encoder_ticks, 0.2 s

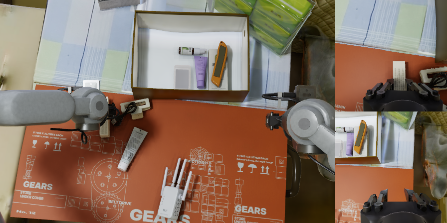R joints 52 19 -100 118 141 -36 52, 429 -290 200, 26 2 -97, 8 -100 0, 39. L joints 152 54 -75 -97 -148 2 -44, 450 193 25, 25 5 -97, 15 -99 -1, 25. Camera 120 -37 1329, 26 3 -97, 11 -99 0
2638,2265,913,3386,3654,1635,2635,39,3776,2657,1199,947,366,2073,1542,25

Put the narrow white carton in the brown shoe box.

2638,2265,913,3386,3654,1635,2635,40,3735,2633,1196,903,355,2083,1521,0
